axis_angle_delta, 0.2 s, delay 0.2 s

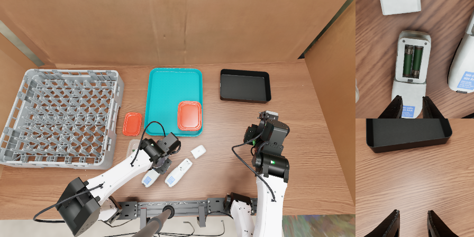R 286 -341 234, 68 -22 -70, -29 -96 2, 21. L 181 53 92, -1 3 -100, -61 -80 -1, 19. Camera 54 -33 945, 37 0 -93, -4 -100 -1

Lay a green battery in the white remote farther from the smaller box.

right position: 0.0 0.0 0.0; rotation: -0.24 -0.12 -0.96 0.1; gripper: 2.2
left position: 1.1 2.1 0.2; rotation: -0.01 0.00 1.00 21.9; gripper: 2.0
